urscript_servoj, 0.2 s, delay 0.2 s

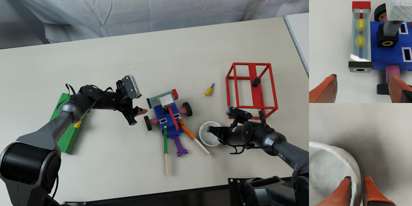R joints 5 81 -19 22 23 11, 191 -246 31, 20 15 -97, -40 -89 -22, 5. L joints -13 108 -62 -64 42 105, 335 32 104, 15 -67 -73, -97 -22 0, 54. Camera 9 -5 867, 39 -1 -92, -12 -99 -4
servoj([0.0920, 1.4175, -0.3362, 0.3757, 0.4094, 0.1912]) # right
rq_move(242) # right
servoj([-0.2191, 1.8818, -1.0789, -1.1201, 0.7354, 1.8266]) # left
rq_move(117) # left

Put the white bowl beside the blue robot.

servoj([0.0983, 1.2834, -0.4346, 0.2786, 0.6202, 0.3122]) # right
rq_move(255) # right
rq_move(116) # left
